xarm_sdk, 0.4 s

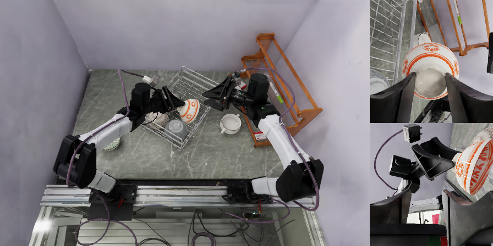R 309 -85 330, 44 88 -20, 6 -25 -97, 49. L 339 22 239, 57 -77 -28, -27 -49 83, 46. Camera -189 29 957, 52 -4 -86, 0 -100 4
right.set_servo_cartesian([309.1, -85.5, 329.9, -101.6, -9.2, -24.9])
right.set_gripper_position(456)
left.set_servo_cartesian([339.3, 22.4, 239.0, 108.4, -29.4, 27.2])
left.set_gripper_position(431)

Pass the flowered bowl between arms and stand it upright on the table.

right.set_servo_cartesian([301.3, -76.1, 340.2, -100.4, -9.7, -24.5])
right.set_gripper_position(465)
left.set_servo_cartesian([318.0, 34.0, 275.4, 91.6, -18.0, 36.3])
left.set_gripper_position(1)
